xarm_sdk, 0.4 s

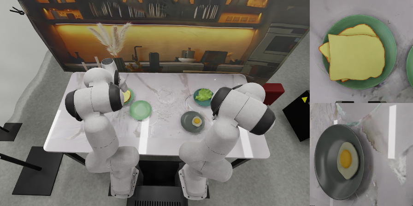R 330 -409 118, 1 59 -81, 0 -81 -59, 78. L 549 317 184, 2 2 -100, -51 -86 -3, 12. Camera -199 -8 1183, 53 3 -85, 2 -100 -2
right.set_servo_cartesian([330.5, -408.8, 118.0, -144.0, -0.6, -0.5])
right.set_gripper_position(850)
left.set_servo_cartesian([549.0, 316.9, 184.5, -178.3, -0.4, -30.8])
left.set_gripper_position(126)

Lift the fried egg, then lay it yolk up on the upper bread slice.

left.set_servo_cartesian([548.3, 312.5, 191.6, -180.0, 0.3, -30.2])
left.set_gripper_position(124)
